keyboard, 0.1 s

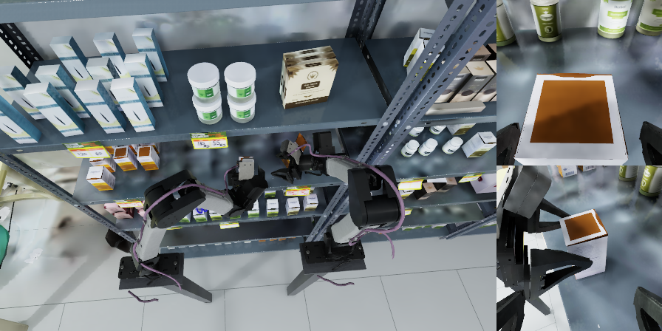R 87 835 495, -88 43 20, 26 8 96, 76. L -25 893 512, 2 36 93, 100 -2 -2, 85. Camera 974, -2 86 51, 100 2 0

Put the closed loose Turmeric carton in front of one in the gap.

R> x1 L> d1 f4 w2 x10
